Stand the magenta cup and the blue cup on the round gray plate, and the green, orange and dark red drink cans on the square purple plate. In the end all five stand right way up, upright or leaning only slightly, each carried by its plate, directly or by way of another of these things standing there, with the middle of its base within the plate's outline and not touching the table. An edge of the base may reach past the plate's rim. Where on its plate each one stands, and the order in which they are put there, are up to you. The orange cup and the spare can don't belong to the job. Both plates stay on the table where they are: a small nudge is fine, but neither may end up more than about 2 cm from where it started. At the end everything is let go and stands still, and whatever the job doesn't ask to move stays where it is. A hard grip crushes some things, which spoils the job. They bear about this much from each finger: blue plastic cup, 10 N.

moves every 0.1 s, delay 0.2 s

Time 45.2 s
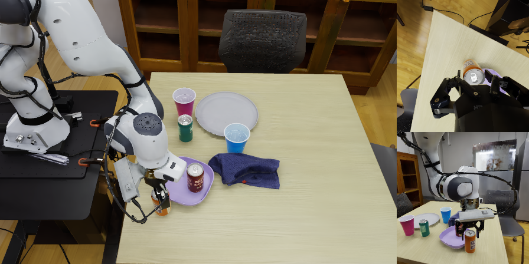C549 R471735385500600499461501592069e412580424

R499502501501500501472
R499502501501500501472
R499502502501500501472
R499502502
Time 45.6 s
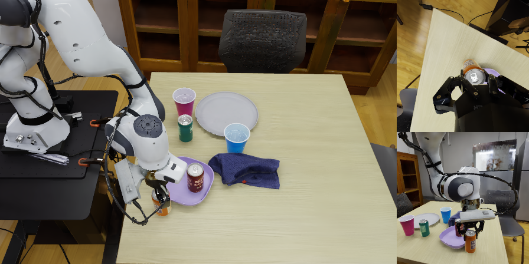C549 R472735385500600500461500592058e412581424

R499502502
R498502502
R498502502
R498502502
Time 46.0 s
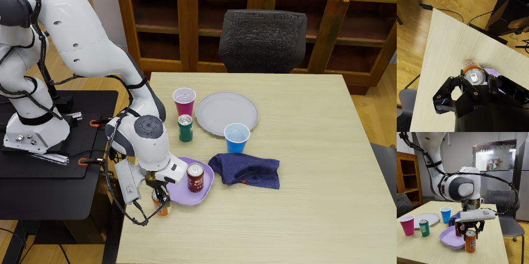C549 R472735385500600500461500592058e412581424

R498502502
R498501502
R498500502
R498492502
R498484502
R498471502
R499457501
R501458499
R502461497498500498490
R501469497497500498490
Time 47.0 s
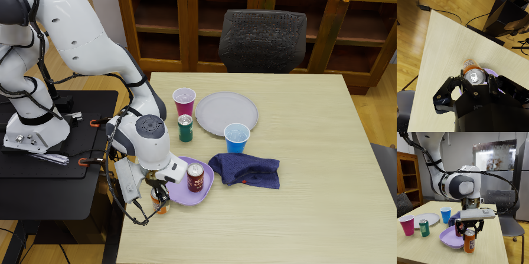C549 R471733386498600502461497592058e411580424

R499476497497500498490
R498479497497500498490
R498480497497500498490
R498481497497500498490
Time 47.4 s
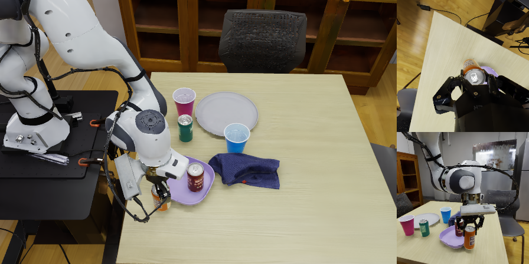C549 R472730386498600503461497592058e408577425

R498483497
R499488498
R500494499
hold
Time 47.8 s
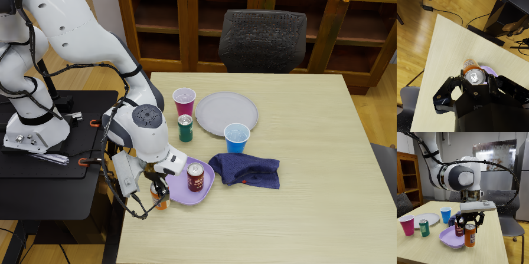C549 R472725385500600501460499592058e406575427

R501503499
R501504499
R502504498
R502504498
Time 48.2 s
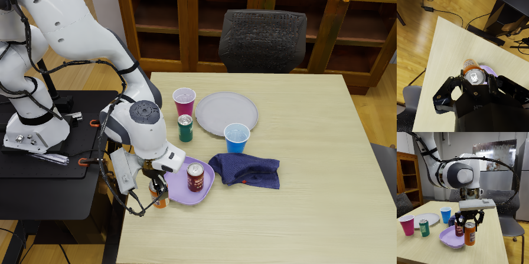C549 R471724385500600500461500592058e404574428

R502504498
R502504498
R502503498
R503502498
R504501498
R504501498
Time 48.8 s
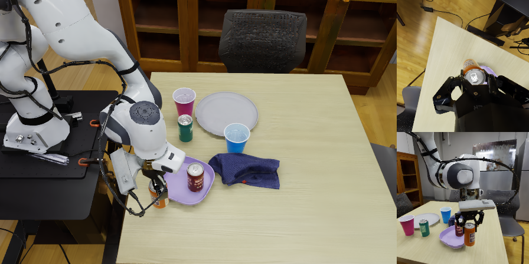C549 R471724386500600501461499592058e404574428

R503500498
R502500499
hold
hold
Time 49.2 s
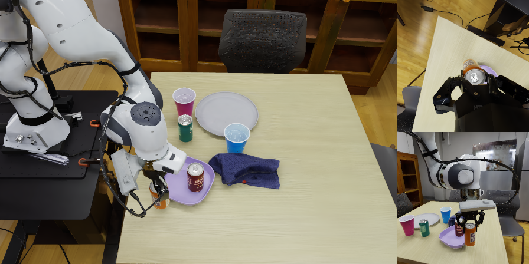C549 R471725385500600500461500592058e405575427

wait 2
R504488510500498500490
R508475520500495500490
R516466541500489500490
R521460559501483501490
R517486556501485501490
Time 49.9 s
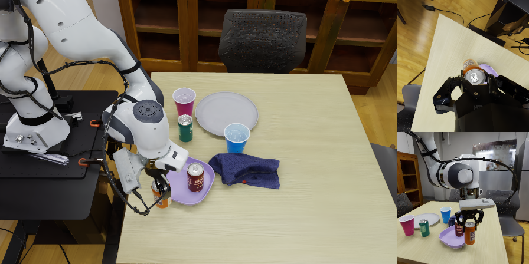C549 R474723387500600499458501591058e405574428

R510516546501488501490
R499538526501493501490
R494550510501496501490
R494545502
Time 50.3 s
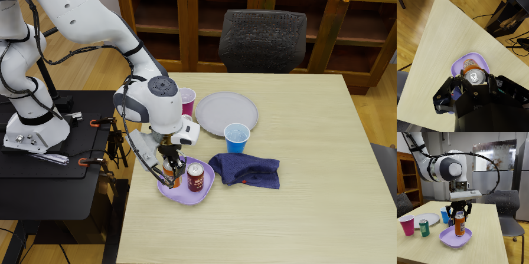C549 R481718401500600500446501584058e403572433

R497535500
R500521500
R503510500
R504504500
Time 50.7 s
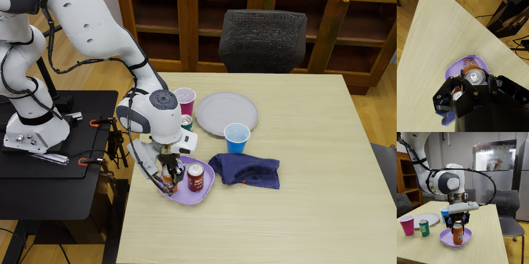C549 R478732403498600499445499583058e412578431

R504501501
R503502501
R502502501
R501502501
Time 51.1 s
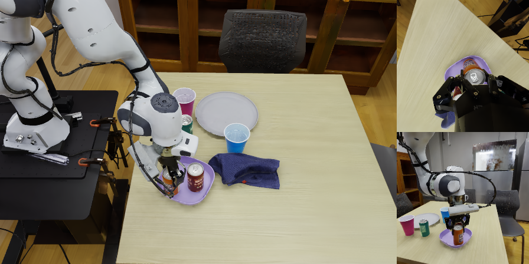C549 R479734403498600499445500583058e413579431

R501502501
R501502502501499499519
R501502502501499499519
R501502502501499499519
R500502502501499499511
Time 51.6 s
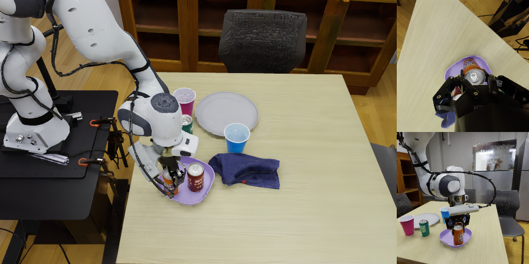C549 R479734403499600499445500583058e414579431

R499502501
R499502501
R498502501
R499501502
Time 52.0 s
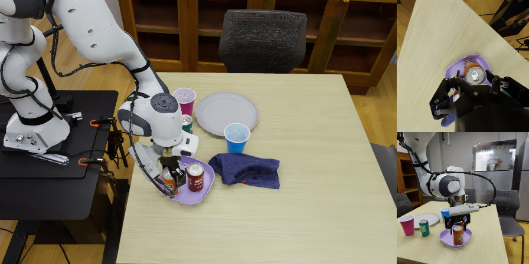C549 R480734403500600500444500583077e414580430

hold
hold
hold
hold
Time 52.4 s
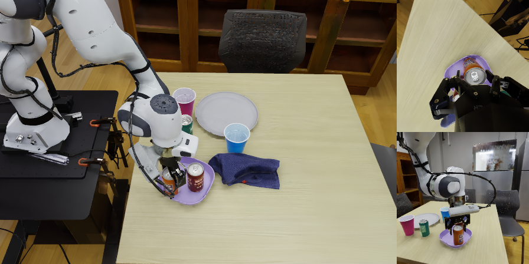C549 R479735403500600500444500583077e414580430

hold
R499484500
R499468501
R501448513500497500511
R500433525500493501511
R500441549500487502508
R500455567500482502500
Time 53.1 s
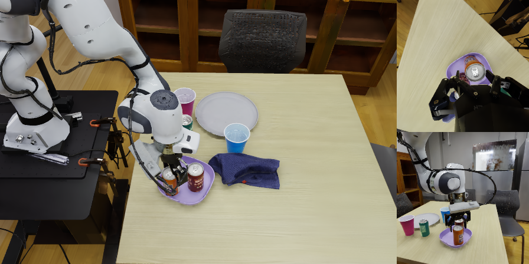C549 R481731403501600500444501583080e412578431

R499475577499477502500
R499490579499475503500
R499498577498474503500
R501500574498473502500
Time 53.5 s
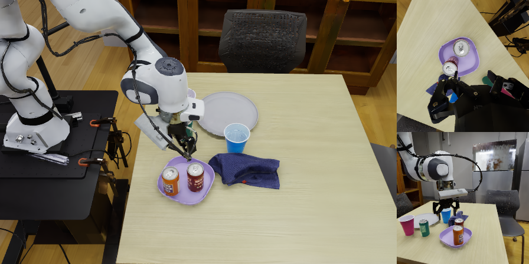C549 R485717424502600502430500571088e402571439

R504500570498474502500
R506501568498476502500
R507502557497481502500
R509503547497485502500
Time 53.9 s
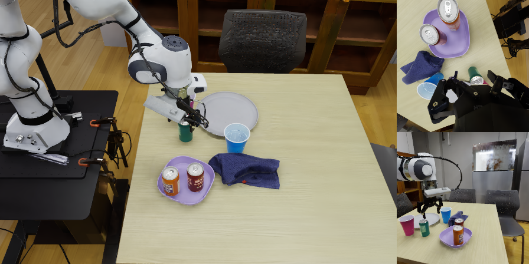C549 R487717446501600502415500553088e402571444

R508503526497491502500
R506502510497496502500
R504501499497499502500
R503500495497500502500
